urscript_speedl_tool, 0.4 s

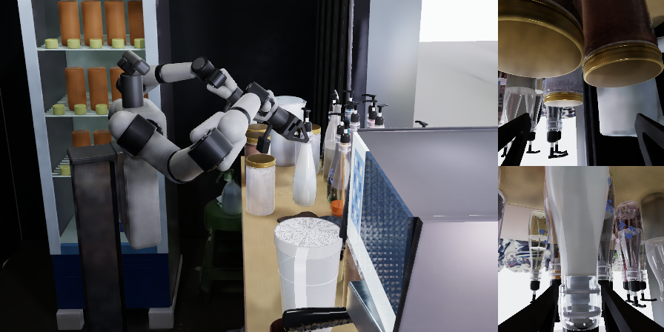R 157 519 1667, 71 65 28, -37 0 93, 36. L 19 538 1977, 59 72 37, -49 -4 87, 89. Camera 767, 0 34 94, 100 0 0

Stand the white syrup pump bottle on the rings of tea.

speedl(in_tool([-0.032, 0.103, 0.041, 0.00, 0.00, 0.00]), a=5) # right
rq_move(197) # right
speedl(in_tool([0.000, 0.000, 0.000, 0.00, 0.00, 0.00]), a=5) # left
rq_move(0) # left
